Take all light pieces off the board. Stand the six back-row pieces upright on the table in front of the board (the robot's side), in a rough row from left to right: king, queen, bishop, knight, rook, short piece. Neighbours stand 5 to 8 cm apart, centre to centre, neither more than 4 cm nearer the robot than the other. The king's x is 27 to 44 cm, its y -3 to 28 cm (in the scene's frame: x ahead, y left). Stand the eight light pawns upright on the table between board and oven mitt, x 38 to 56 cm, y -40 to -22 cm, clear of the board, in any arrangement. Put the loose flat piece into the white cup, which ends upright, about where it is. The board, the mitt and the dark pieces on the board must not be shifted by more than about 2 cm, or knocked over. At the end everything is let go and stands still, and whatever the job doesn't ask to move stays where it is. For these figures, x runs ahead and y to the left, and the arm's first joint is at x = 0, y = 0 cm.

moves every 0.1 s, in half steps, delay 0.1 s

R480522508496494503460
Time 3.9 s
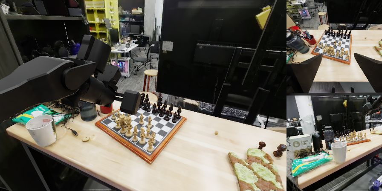C529 R478563350530564571593497463087

R460546515493486505460
R435574524485478508475
R420592527477474508500
R412602530471472507509
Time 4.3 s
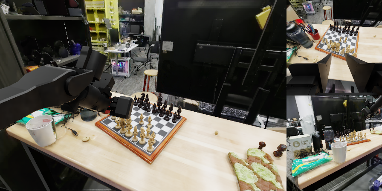C529 R467576354517572568597499477049

R412602530468472505500
R413600531467472503500
R413600531467474503500
R414600529470474502500
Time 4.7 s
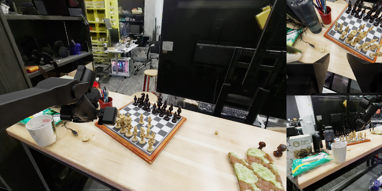C529 R449597359503586551600499497046

R412598530472474501500
R428580525480480499500
R443560522488486498500
R473532513494492499500
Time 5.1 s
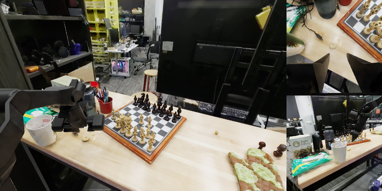C529 R434613363496593538599499511046

R491510504
hold
hold
hold
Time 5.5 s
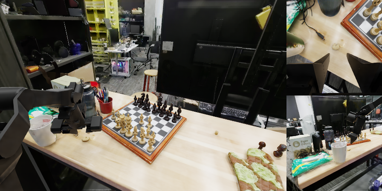C529 R433615364496593537599499512046

hold
R497522510
R494544520
R495558522499498502500
R494558524
R497546519
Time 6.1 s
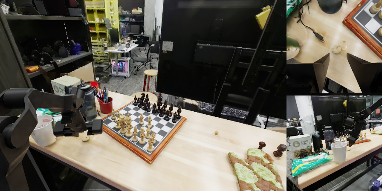C529 R432624368495593537599500513046

R498534512
R500522509
R499518506
R501510503500500500460
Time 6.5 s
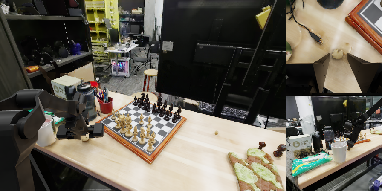C529 R432629370495593537599500513046

R500506500500500500460
R500504500500500500469
R501504498500500500473
R501502498500500500473
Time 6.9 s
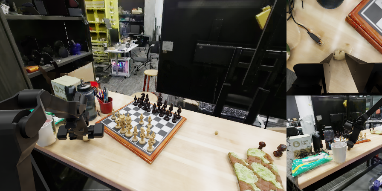C529 R432630371495593537599500513028

R499502497498500499473
R501488498
R501474498
R502452501
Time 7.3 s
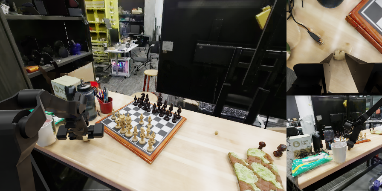C529 R432628370495593536599500514028

R500438500
R499456502
R499484502
hold
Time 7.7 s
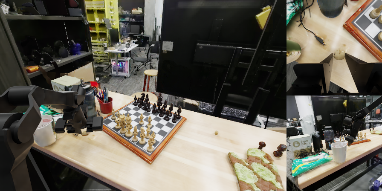C529 R432620370495593536599500514028

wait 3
R485470499500496500490
R469442495497492501490
R441406491494484499490
R426390490490480497490
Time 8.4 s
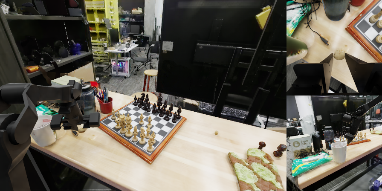C529 R426610370494594534598500519028

R407392487488474498490
R399404485486474497490
R384440484487470495490
R373470482489468494490
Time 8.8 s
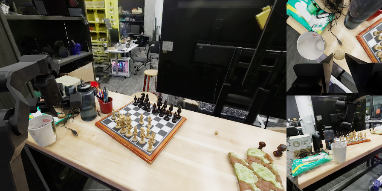C529 R406591367490597524593500537028

R397508486491474495490
R425526492495482497490
R467522498496492498490
R488508501
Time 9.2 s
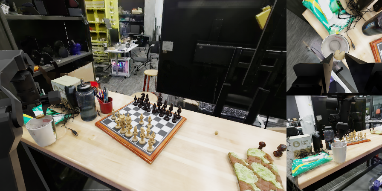C529 R390594365490598518587500549028

hold
hold
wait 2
R488520514504500502490
R477542531507498504490
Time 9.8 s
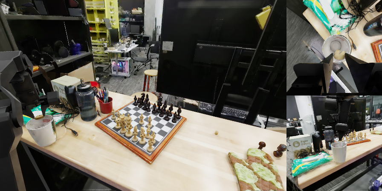C529 R389595366490598518587500550028

R479572527506498506490
R488588518505500503490
R494574508
R495550504
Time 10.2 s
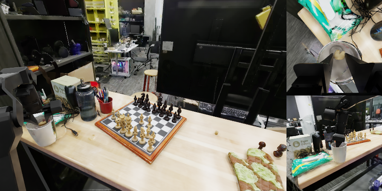C529 R386611370487597522586500550028

R497530505
R499522502
R500510500500500500514
R500504500500500500508
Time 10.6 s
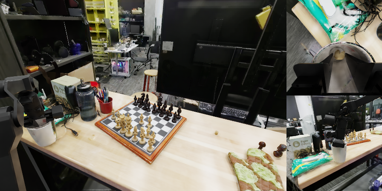C529 R386615370487597522586500550028

R500502500500500500507
hold
hold
hold
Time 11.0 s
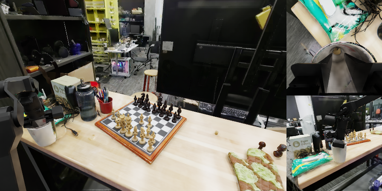C529 R386615370487597522586500550032

hold
R502472496
R506442489
R512404486
R517386482
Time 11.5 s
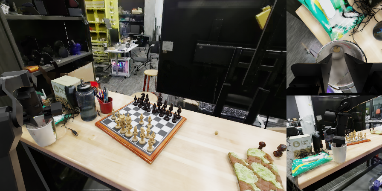C529 R386608369488597522586500550032

R547408489504502502506
R572438493507506504506
R606478500509510505500
R623496502511512506500
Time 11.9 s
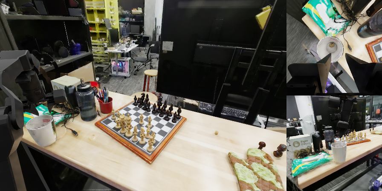C529 R397592367487596525588500547038

R633504505513514505500
R631504504513514505500
R631502504515512506500
R631502504515512506500
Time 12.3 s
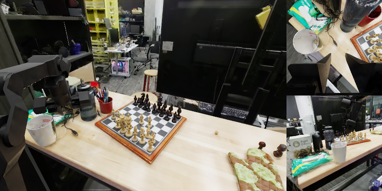C529 R427592368485592536593500538038

R631504504516512504500
R631502504516512504500
R631502504514512503500
R634502503513514505500
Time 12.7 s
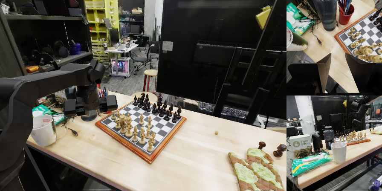C529 R453592369486587547596499529038

R631502504512516504500
R630502503511516501500
R606500504509514500500
R584500504506512501500
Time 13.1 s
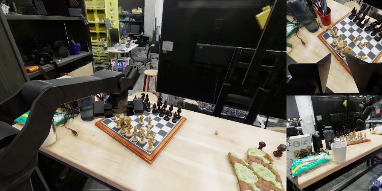C529 R479593370490583555598499519038

R542500502504506502500
R513500500
hold
hold
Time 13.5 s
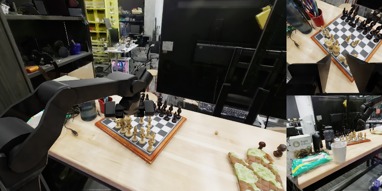C529 R484593370491582557599500516038

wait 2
R497522514
R494546528499500497500
R495550531
R498542526
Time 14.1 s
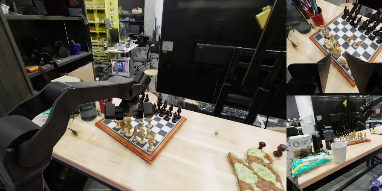C529 R483599374492582556599499516038

R499528520
R497520514
R499510506500500500462
R501504503500500500462
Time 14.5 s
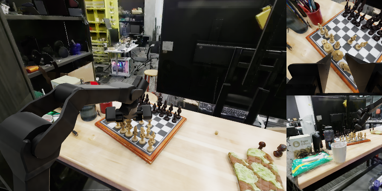C529 R482603377492582557599499516026

R500502500500500500475
R501500498500500500478
R501502498500500500478
R500502500500500500478
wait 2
R499490497
R498478495
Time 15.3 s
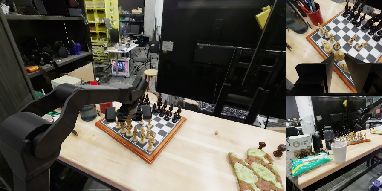C529 R482603377492582557599499516023

R496464486
R494458481
R496474486
R499488497
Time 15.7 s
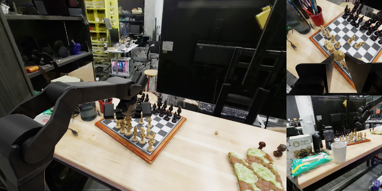C529 R481597374492582556599499516023

R499496502
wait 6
R474504489
R449506477
R411514466499502502490
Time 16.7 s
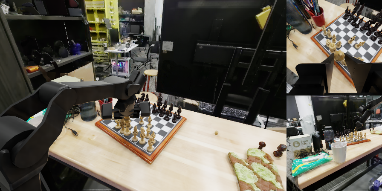C529 R476597372492582557599498517023

R389518461
R374518476
R374518490501500503490
R392522504501498503490
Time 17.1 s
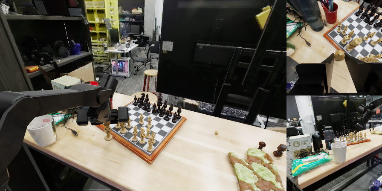C529 R453600367492582557599499516023

R414530509499496502490
R451534508
R478536504
R497530501
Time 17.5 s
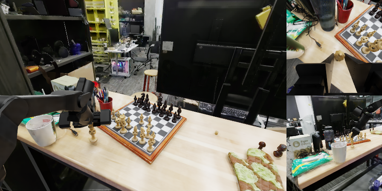C529 R441606368490582556598499518023

R497522501
R498512499500500500517
R500504500500500500517
R501504498500500500516
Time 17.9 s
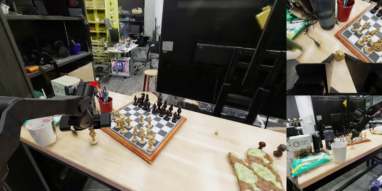C529 R441609368491582557598499518041

hold
hold
hold
hold
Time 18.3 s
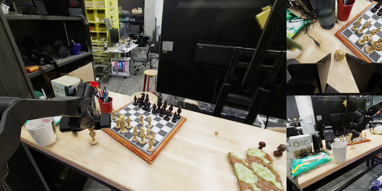C529 R441609368491582557598499518039

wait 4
R502476492
R505452482
R522438484500506500500
R537440490500512500500
R567460511500526500500
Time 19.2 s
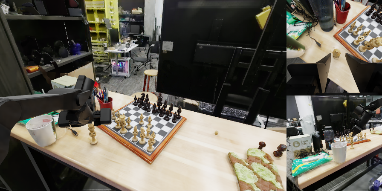C529 R445599366493582557599499514039

R589480529500538500500
R606494538500544500500
R612496541500544500500
R593498534499536502500
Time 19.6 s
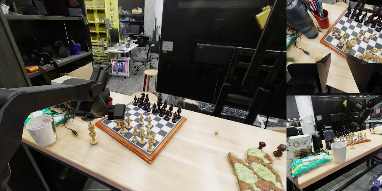C529 R465596373509582557599499486039

R573500525500526500500
R536500513500512500500
R512500504
hold
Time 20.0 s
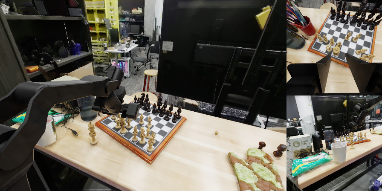C529 R474596376515582555597499475039

hold
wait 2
R503520515
R504544527
R504548531
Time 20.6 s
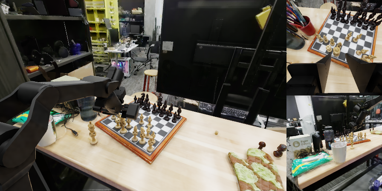C529 R474600379515582555597499475039

R505540525
R504526518
R505518512
R501510507500500500461
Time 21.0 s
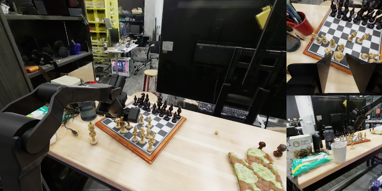C529 R475606382515582555597499475039

R501502503501500498461
R499498502501500498475
R500500500500500500478
R497488496500500500478
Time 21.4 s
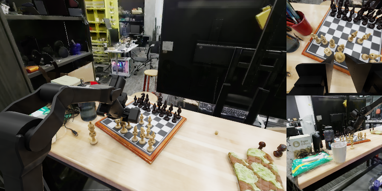C529 R475607383516582555597499475023

R497476496500500500478
R491464491
R486460484
R490474488
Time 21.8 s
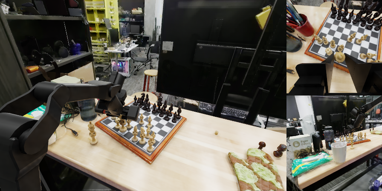C529 R474601381515582555597499475023

R496492495
hold
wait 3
R481506481500496500490
R464512461500492500490
